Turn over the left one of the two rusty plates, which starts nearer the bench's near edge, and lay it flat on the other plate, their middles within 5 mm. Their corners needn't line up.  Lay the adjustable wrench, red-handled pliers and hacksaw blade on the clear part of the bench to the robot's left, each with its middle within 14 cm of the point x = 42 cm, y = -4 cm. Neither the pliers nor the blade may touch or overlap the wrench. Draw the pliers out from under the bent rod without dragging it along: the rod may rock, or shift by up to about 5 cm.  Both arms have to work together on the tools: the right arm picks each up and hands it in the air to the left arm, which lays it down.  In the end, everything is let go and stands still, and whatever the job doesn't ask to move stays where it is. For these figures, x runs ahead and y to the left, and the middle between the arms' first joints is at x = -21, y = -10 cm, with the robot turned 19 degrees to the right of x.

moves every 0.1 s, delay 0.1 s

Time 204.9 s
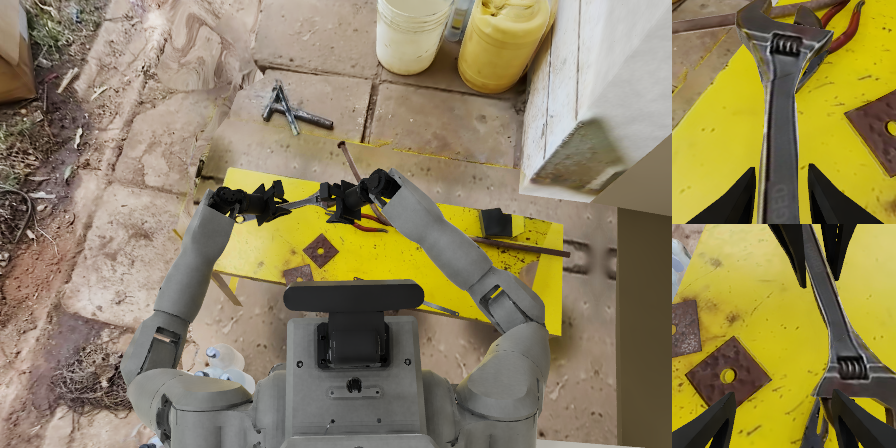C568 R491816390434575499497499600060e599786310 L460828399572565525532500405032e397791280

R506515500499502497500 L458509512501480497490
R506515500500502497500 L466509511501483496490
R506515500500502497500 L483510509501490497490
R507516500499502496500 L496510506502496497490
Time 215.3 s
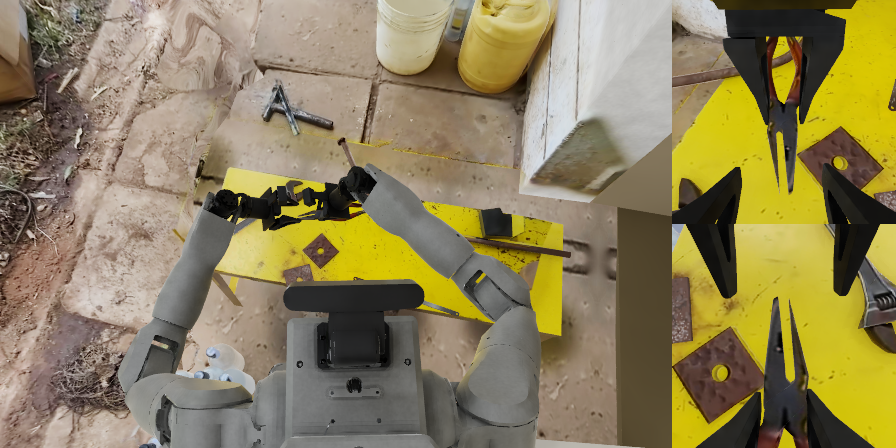C568 R485823390447585492486500599028e591783318 L472815388583554513515501401050e397791277

R498494501
R498495501
R498494501
R498494501
R499495501
R499495501
R499495501
R499495501
R499495501
R499495501
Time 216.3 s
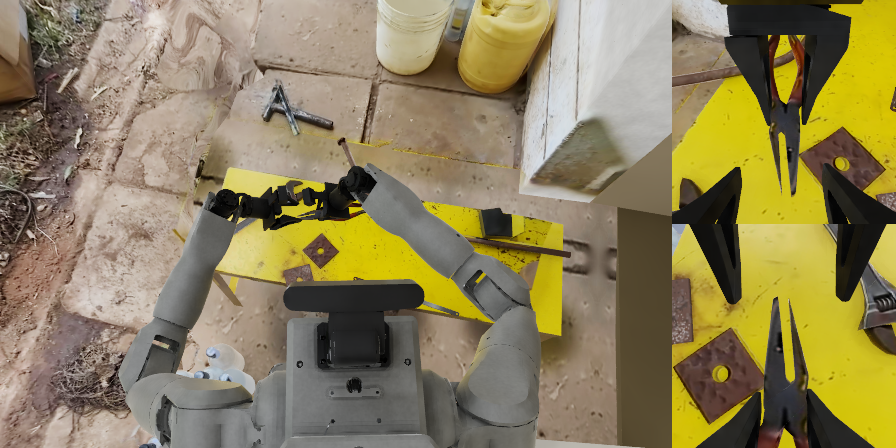C568 R485822390447584492486500599028e591783318 L472815389583554514515501401050e397791277

R499497500
hold
hold
hold
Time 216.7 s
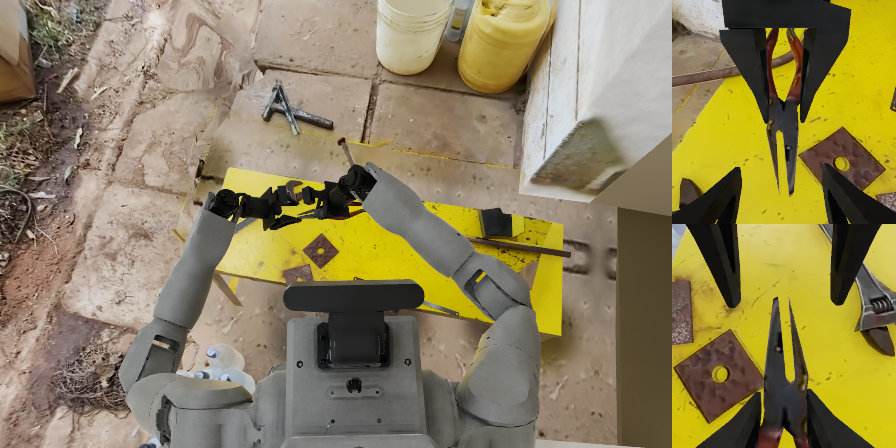C568 R485822391447584492486500599028e591783318 L472815389583554514516501401050e397792277

L502502500
L504505500
L507509500
L509512499
L509512500500501499500
L507511500
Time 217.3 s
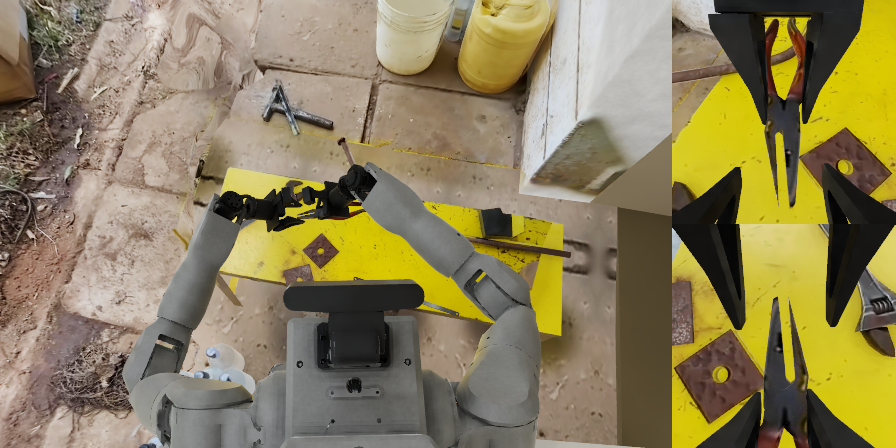C568 R485822391446584492486500599028e591783318 L475819389583554513516500401050e399793278

L504509501
L503506500
L502503500
hold
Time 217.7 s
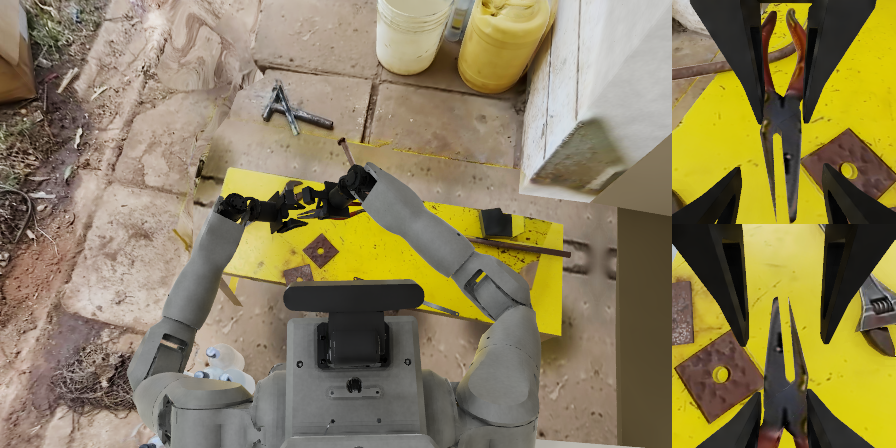C568 R485822391446584492486500599028e591783318 L476822389583554513515500401050e401794278

L500500500501501500460
L500500500501501500460
L499500500500501500465
L500499500500500500485
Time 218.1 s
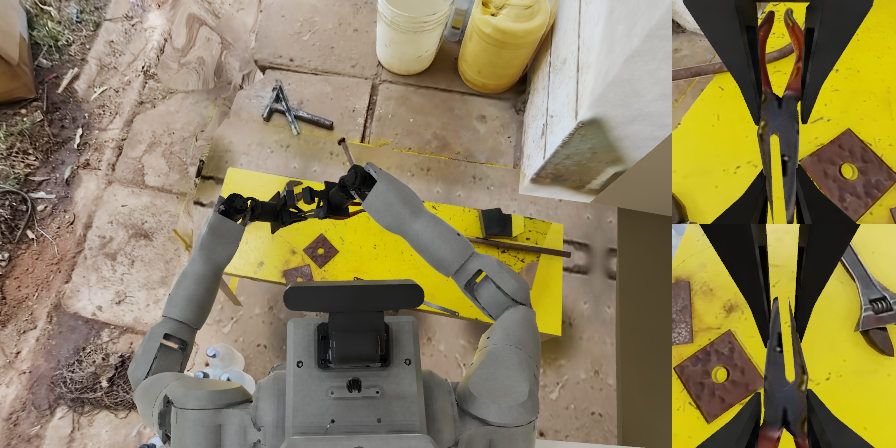C568 R485822391446584493486500599028e591783318 L477822389583554513515500401016e401794278

L500500500500500500486
L500500500500500500486
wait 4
L500499500
R500501499 L500498501
R501503499 L500497501
R501504499 L500496502
R502505498 L500495503
R502507498 L500494504
R503506498500500499514 L501494503
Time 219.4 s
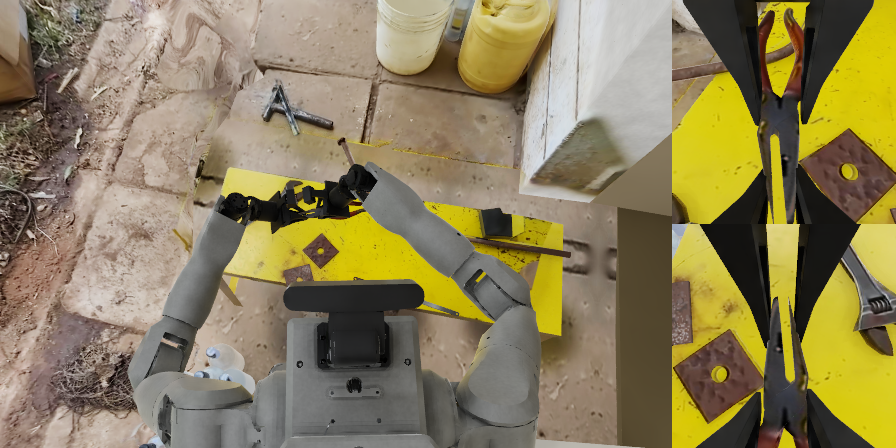C568 R485821391446584493486500599028e591783318 L477822389583554512514500401016e401793279

R503505499500499499509 L501495502
R506501499500500499530 L498496502
R510498502500501499523 L497495503
R513495502500501499514 L483496507502496498490
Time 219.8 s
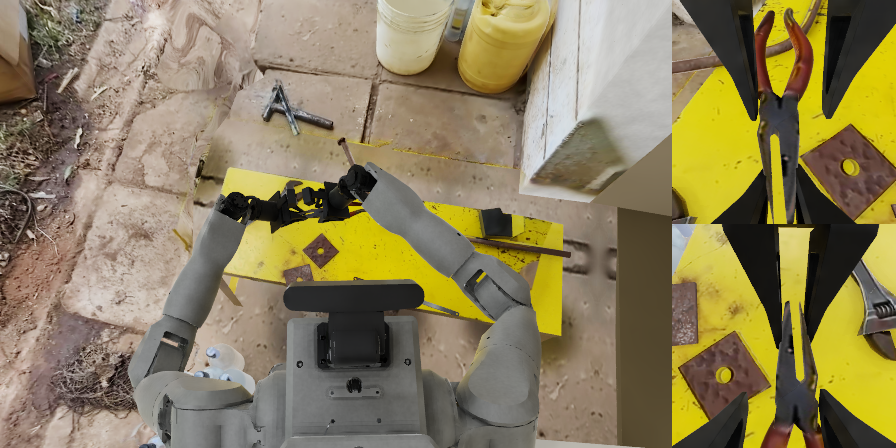C568 R485820389446583491483500599050e591783318 L476823390582556512515499401016e401793279

R517494505 L468499511502493498490
R514497506 L452503514501490498490
R510500505 L443507514501489499490
R506504503 L441508515501488499490
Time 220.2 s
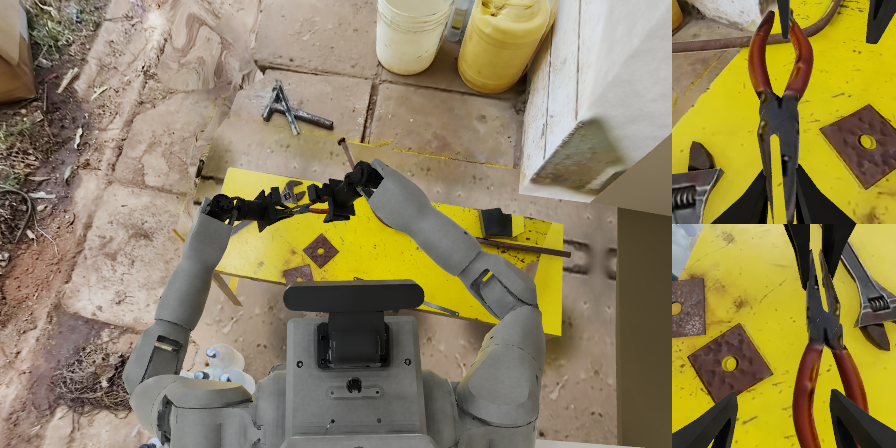C568 R488817391446583491484500599058e594781319 L460826394580555523528500404016e398792275

R505505501 L444507514501488499490
R508507498500503498500 L445507514501488499490
R512509494500504497500 L445506515501489499490
R523515482499507494500 L445506515501489498490
